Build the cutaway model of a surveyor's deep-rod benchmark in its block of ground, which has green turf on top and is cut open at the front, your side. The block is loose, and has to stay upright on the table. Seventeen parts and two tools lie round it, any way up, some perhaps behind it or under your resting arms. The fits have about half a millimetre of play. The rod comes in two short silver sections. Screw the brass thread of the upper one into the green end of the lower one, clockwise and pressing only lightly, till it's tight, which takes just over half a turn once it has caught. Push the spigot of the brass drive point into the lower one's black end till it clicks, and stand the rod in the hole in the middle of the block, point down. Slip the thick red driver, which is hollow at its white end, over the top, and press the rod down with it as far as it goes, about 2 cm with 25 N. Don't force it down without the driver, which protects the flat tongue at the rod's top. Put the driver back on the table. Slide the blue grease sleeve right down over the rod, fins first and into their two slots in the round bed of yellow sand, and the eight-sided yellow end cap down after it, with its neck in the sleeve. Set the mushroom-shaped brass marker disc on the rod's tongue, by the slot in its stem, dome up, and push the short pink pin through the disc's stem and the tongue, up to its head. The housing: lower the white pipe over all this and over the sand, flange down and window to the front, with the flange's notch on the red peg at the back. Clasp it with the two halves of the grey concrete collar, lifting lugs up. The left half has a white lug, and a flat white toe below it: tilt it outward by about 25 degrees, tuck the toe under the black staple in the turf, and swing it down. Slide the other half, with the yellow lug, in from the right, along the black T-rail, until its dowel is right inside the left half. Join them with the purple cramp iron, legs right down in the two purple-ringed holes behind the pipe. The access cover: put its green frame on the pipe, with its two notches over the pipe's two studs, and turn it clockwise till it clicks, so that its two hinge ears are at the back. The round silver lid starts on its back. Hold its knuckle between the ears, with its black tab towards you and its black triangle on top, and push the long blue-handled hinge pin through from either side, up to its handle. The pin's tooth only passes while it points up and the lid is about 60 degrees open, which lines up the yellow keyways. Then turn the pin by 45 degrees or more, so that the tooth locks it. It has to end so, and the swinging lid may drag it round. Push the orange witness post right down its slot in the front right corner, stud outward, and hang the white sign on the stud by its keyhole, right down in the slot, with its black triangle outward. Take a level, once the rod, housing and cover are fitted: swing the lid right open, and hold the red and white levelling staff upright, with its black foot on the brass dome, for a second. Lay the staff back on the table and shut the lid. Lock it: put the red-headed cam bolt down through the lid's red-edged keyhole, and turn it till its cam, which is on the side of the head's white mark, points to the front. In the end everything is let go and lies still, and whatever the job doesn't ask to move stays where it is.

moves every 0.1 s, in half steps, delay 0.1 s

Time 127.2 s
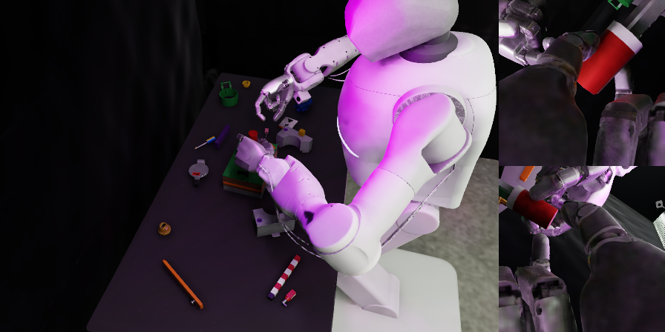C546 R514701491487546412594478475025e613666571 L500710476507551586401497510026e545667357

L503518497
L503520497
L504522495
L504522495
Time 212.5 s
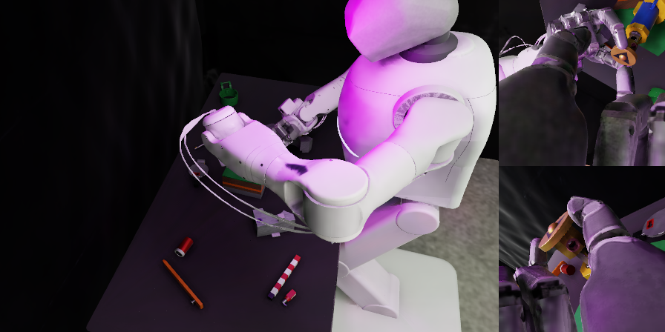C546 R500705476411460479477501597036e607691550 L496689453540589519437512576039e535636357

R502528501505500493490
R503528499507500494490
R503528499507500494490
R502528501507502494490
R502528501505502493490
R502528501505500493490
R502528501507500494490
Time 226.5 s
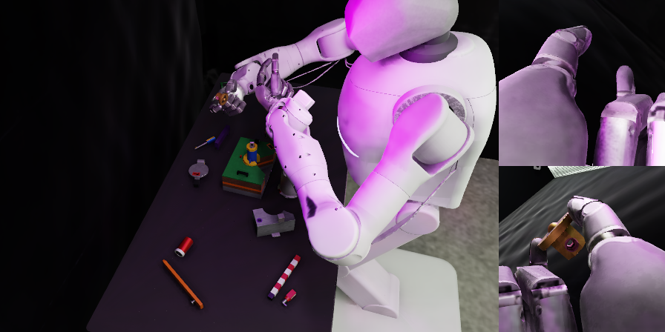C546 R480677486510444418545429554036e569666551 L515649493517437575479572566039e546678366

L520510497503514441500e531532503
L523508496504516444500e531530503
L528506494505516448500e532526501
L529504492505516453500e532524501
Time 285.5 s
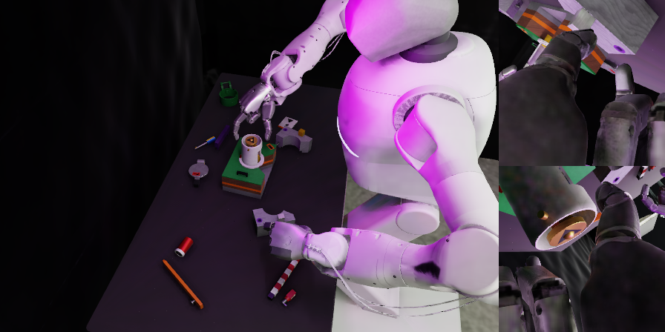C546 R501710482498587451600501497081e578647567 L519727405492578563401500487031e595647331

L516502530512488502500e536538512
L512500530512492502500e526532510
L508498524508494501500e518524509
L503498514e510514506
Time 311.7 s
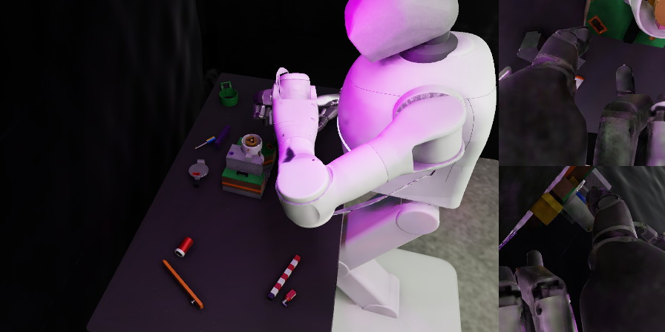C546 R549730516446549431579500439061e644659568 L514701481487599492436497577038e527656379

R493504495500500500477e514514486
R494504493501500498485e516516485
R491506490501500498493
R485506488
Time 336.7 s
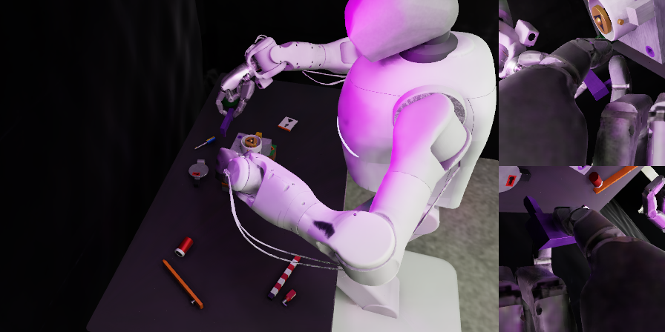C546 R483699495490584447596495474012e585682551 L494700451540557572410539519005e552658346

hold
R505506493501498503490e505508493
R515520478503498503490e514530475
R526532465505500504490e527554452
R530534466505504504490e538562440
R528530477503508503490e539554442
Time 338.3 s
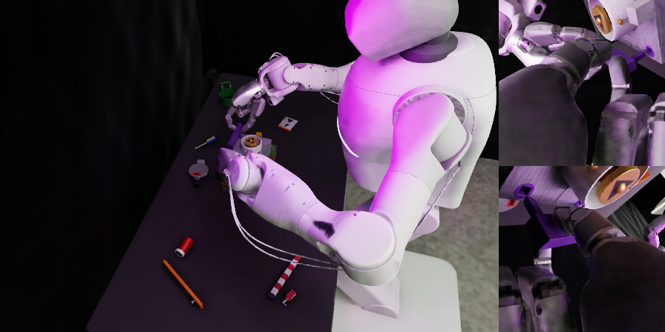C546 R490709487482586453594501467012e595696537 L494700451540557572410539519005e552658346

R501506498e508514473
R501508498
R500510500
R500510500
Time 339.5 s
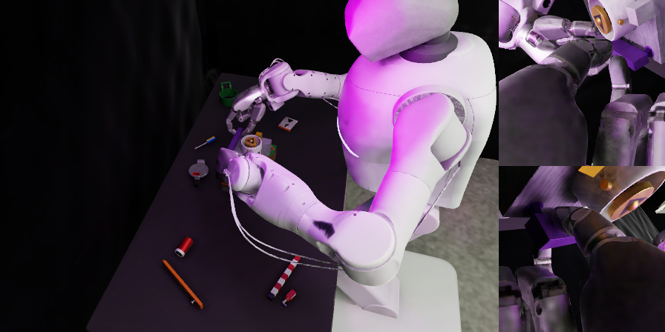C546 R489714487481586453594502466012e598699531 L494700451540557572410539519005e552658346

R500508500
R502508501
R502508501
R500508500
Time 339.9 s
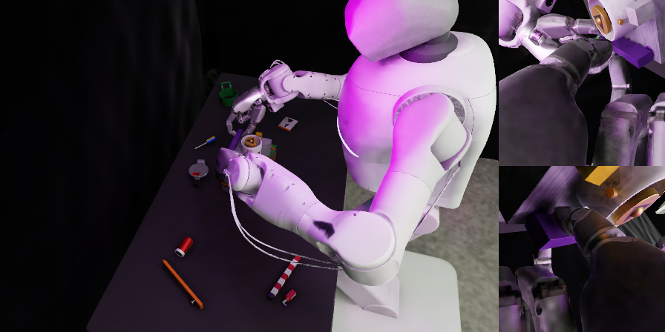C546 R489715487481586453594502466012e598699531 L494700451540557572410539519005e552658346

R500508500
R500504500
R502504501
hold
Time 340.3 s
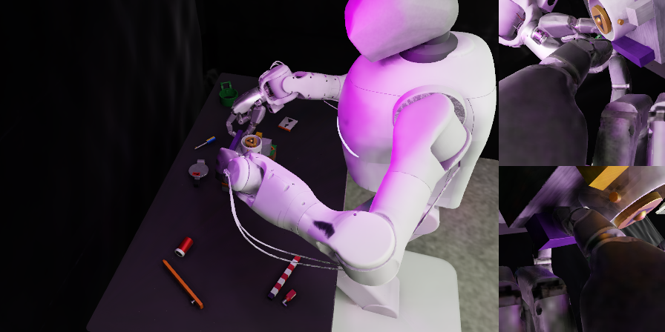C546 R489716487481586453594502466012e598699531 L494700451540557572410539519005e552658346

hold
hold
R500502500500500500514
R500502500500500500506
R502502501500502500516
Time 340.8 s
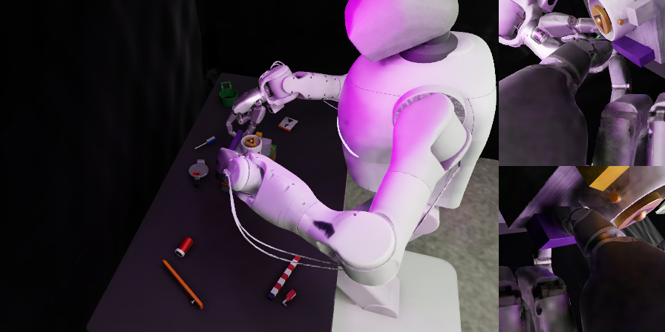C546 R489716487480586453594503466014e598699531 L494700451540557572410539519005e552658346

R503502499499500497511
R503502497499498497506
R503502497
R506492502
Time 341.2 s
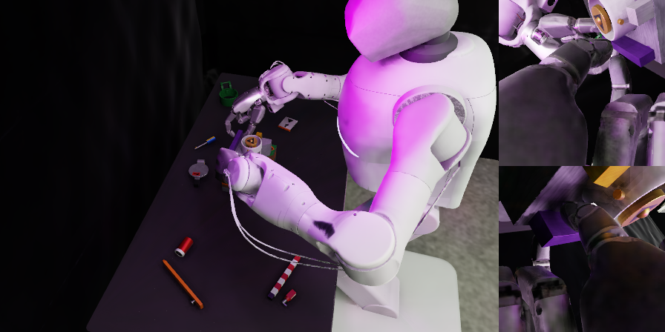C546 R489716488480586453594502465024e599699532 L494700451540557572410539519005e552658346

R508482507
R503476514
R503474514
R503482510
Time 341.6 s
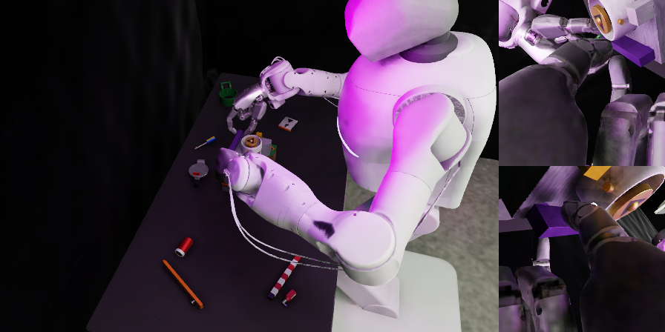C546 R491712489482586453594501466025e599699532 L494700451540557572410539519005e552658346

R500480504
R499474502
R498470499e493504485
R500478500e496504483
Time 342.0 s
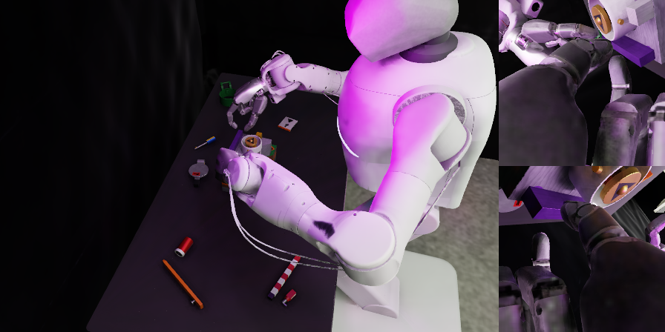C546 R491708490482586453594501466025e598699532 L494700451540557572410539519005e552658346

R500490500
hold
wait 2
R487498499503502503500e491498501
R458498499512502509500e467486509
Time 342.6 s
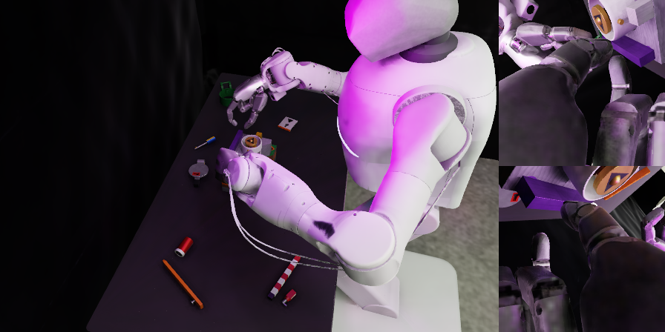C546 R491706490481586453594502466025e596699531 L494700451540557572410539519005e552658346

R421494500522504515500e438470517
R391484510532506523500e416454524
R375474525541506528500e408438527
R370460544547508533500e410426528
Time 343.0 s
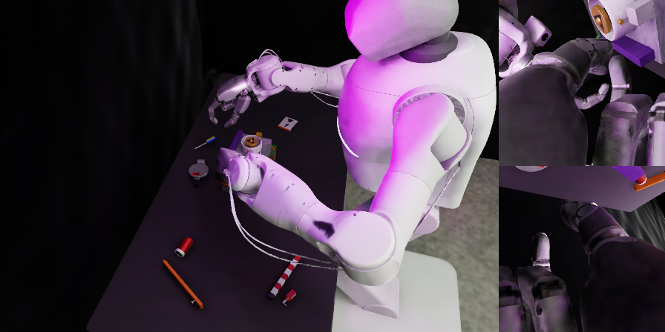C546 R472704492468590471591521465025e583691534 L494700451540557572410539519005e552658346

R376446562548508536500e419420527
R394436571545508534500e436424523
R419438566537506527500e453438516
R452458542521504517500e473460509
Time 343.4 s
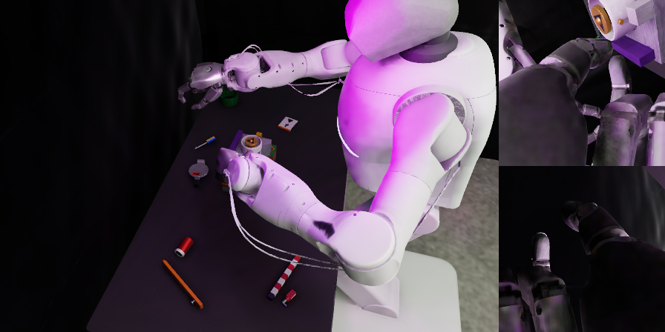C546 R448693505446584504580553472025e568677539 L494700451540557572410539519005e552658346

R484484515508502507500e490484505
R497496503
hold
hold
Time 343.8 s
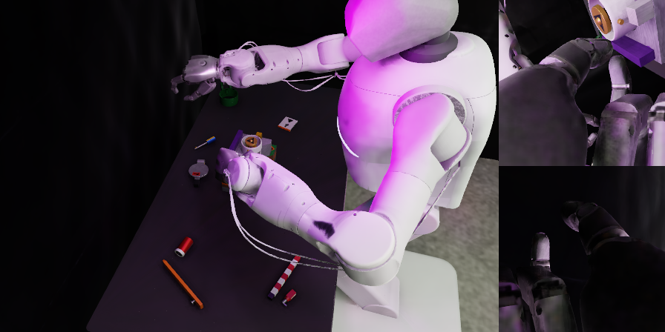C546 R444689508442580510577559475025e565672541 L494700451540557572410539519005e552658346

hold
R505530527502502490500e503496508
R521604602509508465500e510486530
R557674697515518437500e519474552
R605690765512528423500e527466564
R572602664506520455500e518480537
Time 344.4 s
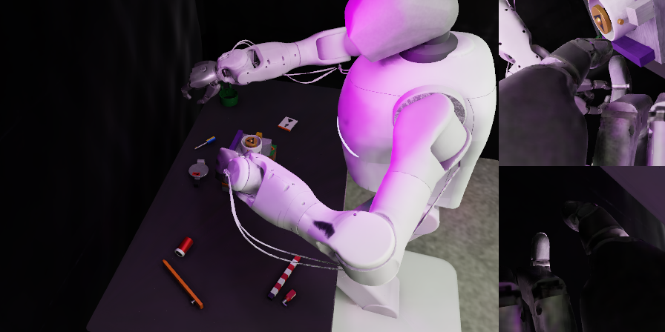C546 R456721545481596522591526468025e568668549 L494700451540557572410539519005e552658346

R589574660502524462500e519480535
R627584694497530452500e526472544
R609554664499528463500e523478535
R541514556498510489500e508492512
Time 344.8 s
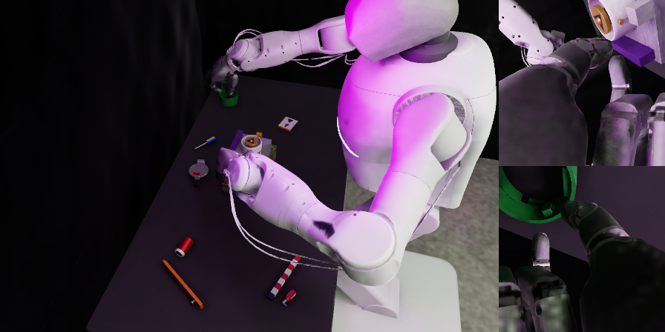C546 R475734576509597522588503453025e572664556 L494700451540557572410539519005e552658346

R507502509
hold
hold
hold
R500502500500500500518
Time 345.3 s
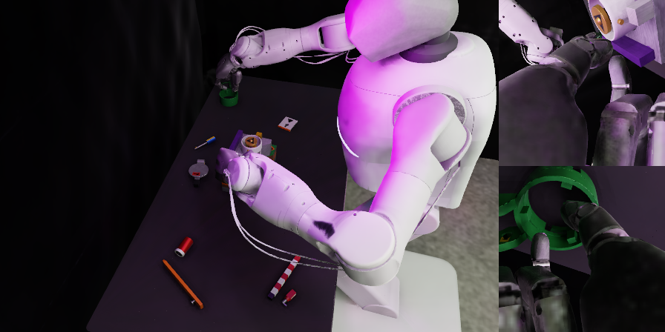C546 R478735580512597522587500451025e573663557 L494700451540557572410539519005e552658346

R500504500500500500518
R500504500500500500526
R500506500500500500518
R502506501500500500526
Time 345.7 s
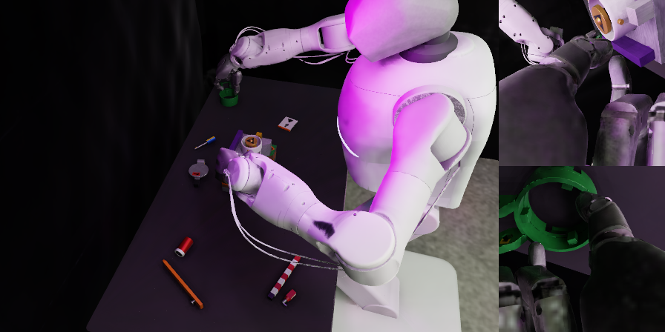C546 R478736580512597521587500451053e573663557 L494700451540557572410539519005e552658346

R502506501500498500519
R502506501500498500525
R501508503501500498518
R500514504501500498509
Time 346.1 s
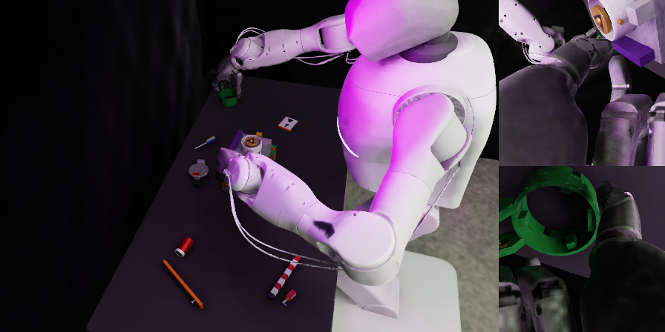C546 R478737580512597521587500451086e573664557 L494700451540557572410539519005e552658346

R501518503
R503516503
R503516503
R501516503
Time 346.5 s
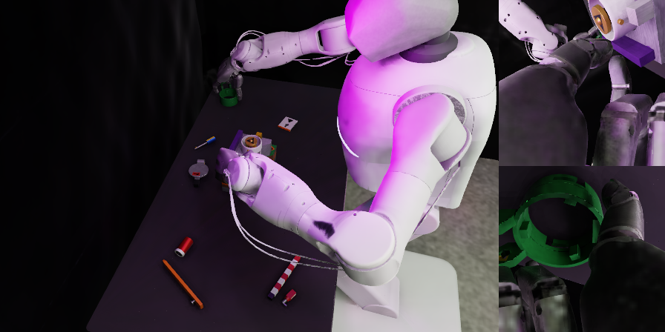C546 R479740581513597522587499451090e572664555 L494700451540557572410539519005e552658346

R501514503
R502510501
R500504500500500500488
R500500500500500500488
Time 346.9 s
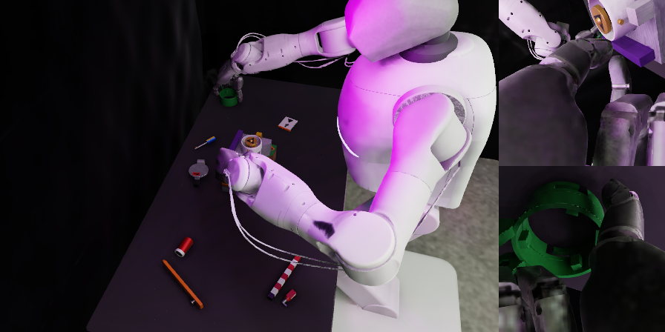C546 R479743581513597521587499451088e572665554 L494700451540557572410539519005e552658346

R500500500500500500492
hold
R500500500500500500460
R500500500500500500460
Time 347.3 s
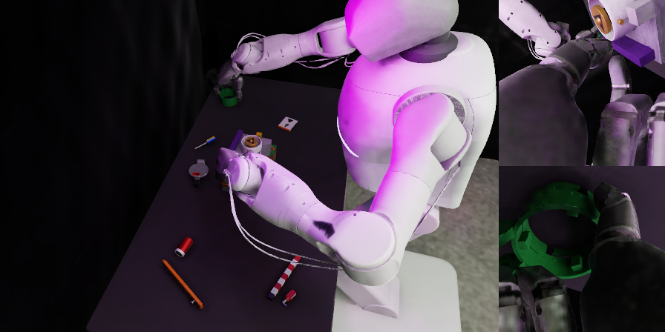C546 R479743581513597521587499451076e572665554 L494700451540557572410539519005e552658346

R500500500500500500460
R500500500500500500460
R500500500500500500460
R500488500
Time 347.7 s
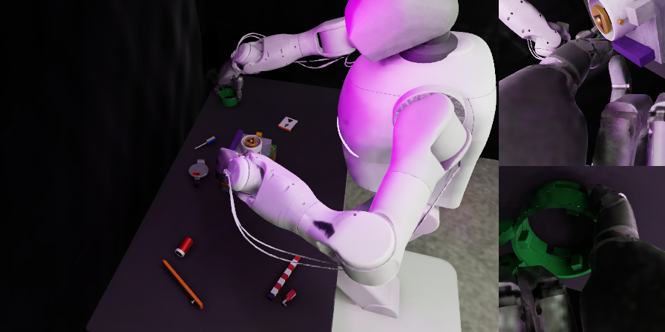C546 R479743581513597521587499451073e572665555 L494700451540557572410539519005e552658346

R500476500
R501472503
R501472503
R501482503
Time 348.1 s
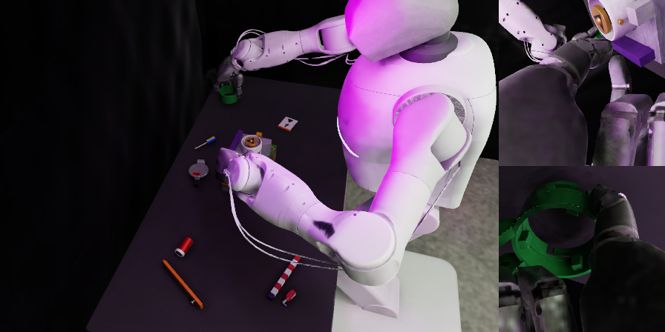C546 R479738581513597521587499452073e573664557 L494700451540557572410539519005e552658346

R499494502
hold
hold
hold
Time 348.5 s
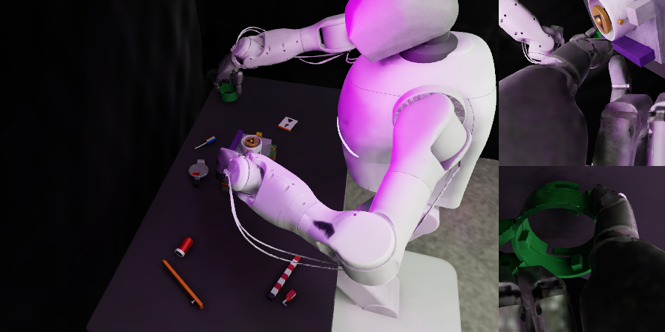C546 R479737581513597522587499451073e573663557 L494700451540557572410539519005e552658346

R490490486499494502490e499496502
R464464443496478505490e493486502
R436430388494460510490e485474501
R427404337494444515490e478462500
R441390302496432516490e477454500
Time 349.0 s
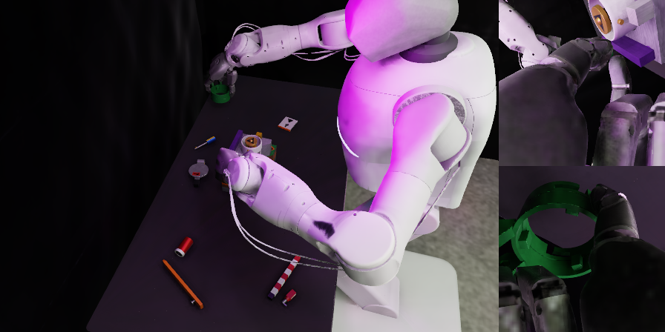C546 R469726564503598520596503472073e571659557 L494700451540557572410539519005e552658346

R471386284498424512490e477448500
R506394282501420509490e477444498
R540410299505424504490e480444497
R566430328508430501490e484446496
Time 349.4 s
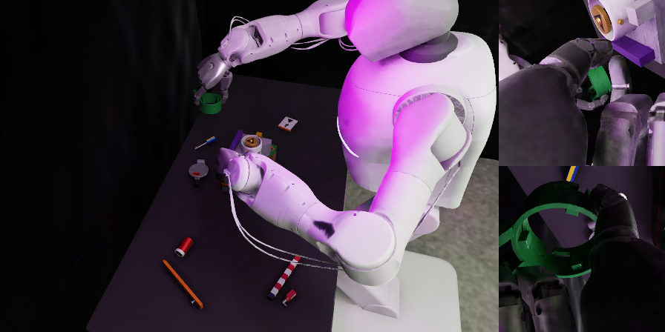C546 R466703518485598515595510528073e566648557 L494700451540557572410539519005e552658346

R575450366509440499490e488454498
R565470407507456498490e493464497
R541486449505474498490e496478499
R515494482503490499490e498492499
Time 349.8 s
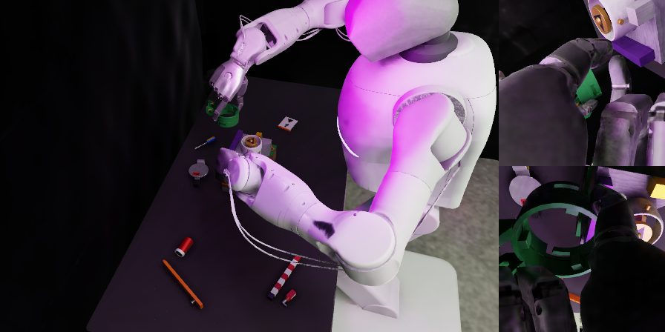C546 R480694492480597514577507563073e564639557 L494700451540557572410539519005e552658346

R501498496
hold
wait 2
R530512471504484500490e498498499
R595534420510452495490e494492493
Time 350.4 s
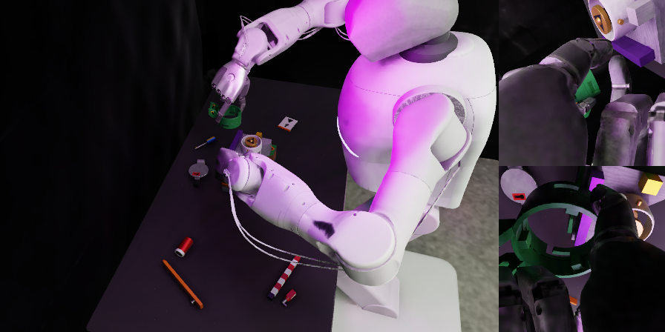C546 R482694490480597514574506567073e564638557 L494700451540557572410539519005e552658346

R611538416511444494490e492490493
R555518461506472496490e495494496
R509502493
hold
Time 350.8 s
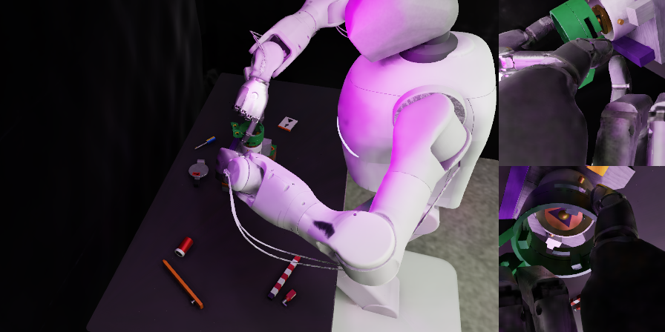C546 R497699478479597514554499584073e563637556 L494700451540557572410539519005e552658346

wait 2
R500506500
R501514498498502499490
R501516498
R501514498498502499490e498486499
R501508498e496478499
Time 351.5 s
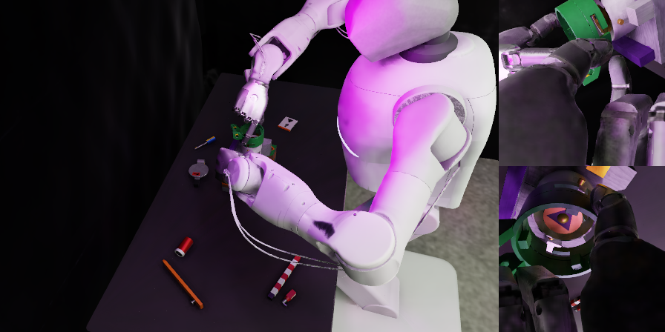C546 R497702478480597514555500584073e563638555 L494700451540557572410539519005e552658346

R498504499
R500508500
R500510500
R500510500
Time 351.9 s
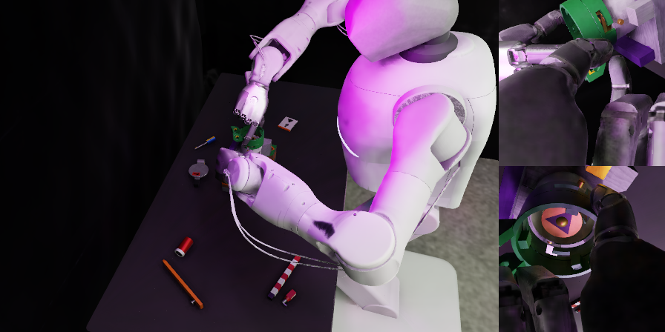C546 R498703478480597513555500583073e562636555 L494700451540557572410539519005e552658346

R498506499
R498506499e497486497
R500508500e497486497
R500506500
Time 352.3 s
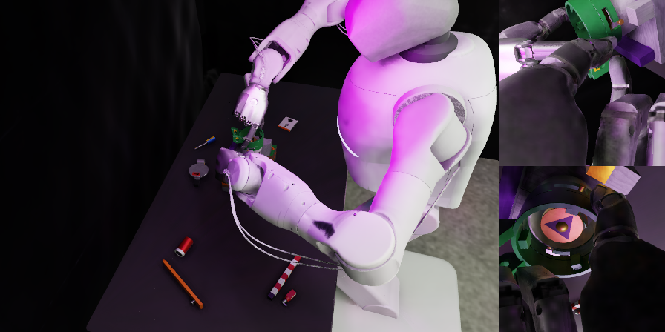C546 R497705478480597513555500583073e562635555 L494700451540557572410539519005e552658346

R501506498
R501508498
R500508500
R500508500
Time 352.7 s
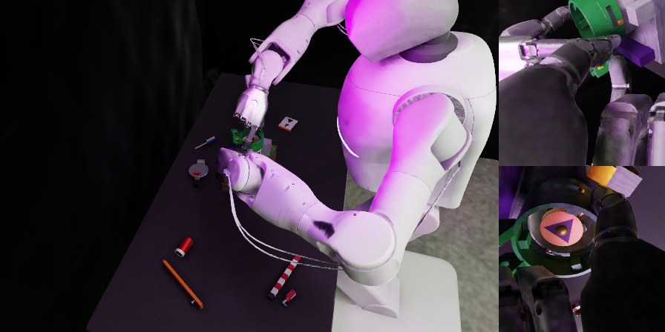C546 R497706478480597513555500583073e561635554 L494700451540557572410539519005e552658346

R501508498
R501508498
R500506500
Re499490497
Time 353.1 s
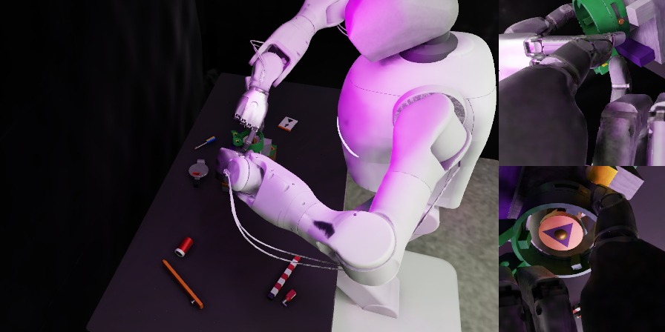C546 R497708478480597513555500583073e561635554 L494700451540557572410539519005e552658346

Re499490497
hold
hold
hold
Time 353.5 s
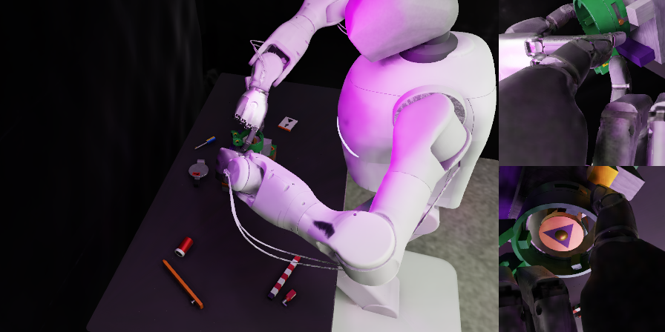C546 R497708478480597513555500583073e561635554 L494700451540557572410539519005e552658346

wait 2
R502500501500508500490
R502500501500518500490
R504500501500520500490
R504500501500518500490
R502500501501518498490
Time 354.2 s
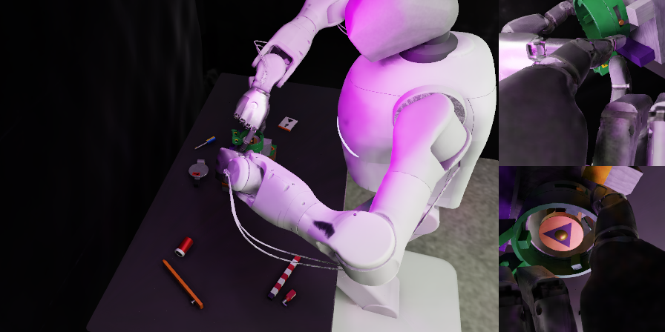C546 R498708478481597516565500576073e562636554 L494700451540557572410539519005e552658346

R502502501501518498490
R502502501500518500490
R504500501500518500490
R504500501500518500490
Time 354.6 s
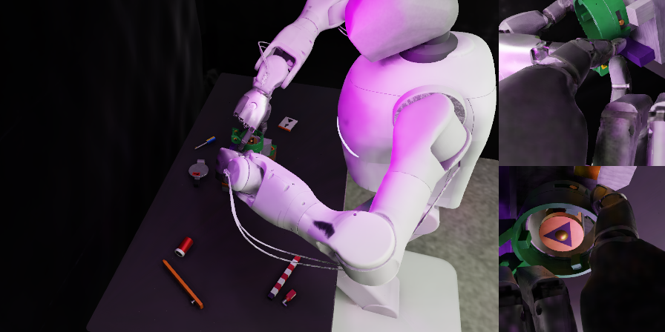C546 R498708478484597518575500567073e562637555 L494700451540557572410539519005e552658346

R502500501500518500490
R502500501500518500490
R502500501500520500490
R502500501500520500490
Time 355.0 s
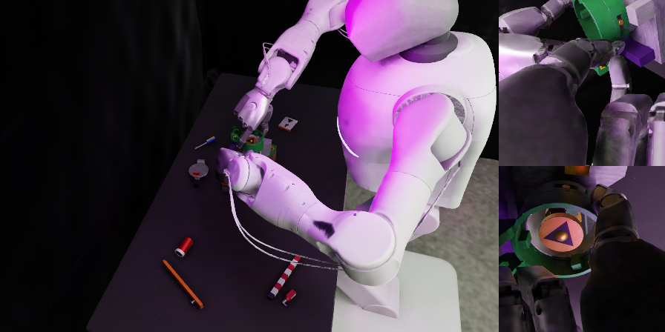C546 R499708478486597520583500555073e562640555 L494700451540557572410539519005e552658346

R502500501500520500490
R502502501500518500490
R502502501500516500490
R502500501500510500490
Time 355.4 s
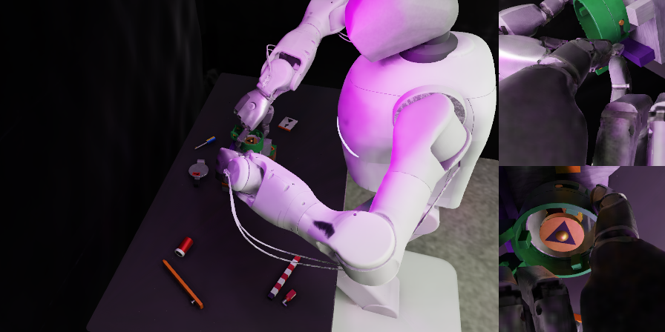C546 R499708479489597522590500543073e562642554 L494700451540557572410539519005e552658346

hold
hold
hold
R500500500501500498514 L500488500
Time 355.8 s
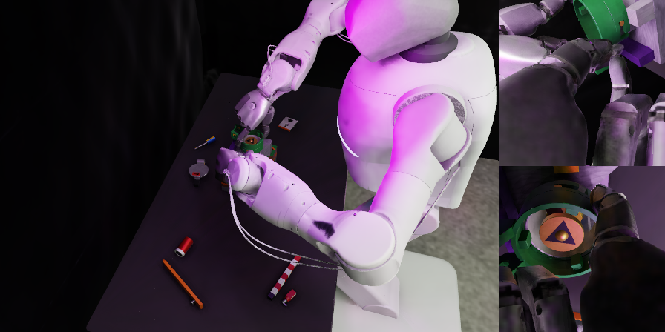C546 R499708479490597522591500541073e562643554 L494700451540557572410539519005e552658346

R500500500501500498507 L500478500
R502500501500500500507 L501484498
R500500500500500500515 L501486498
R500500500500500500515 L500482500
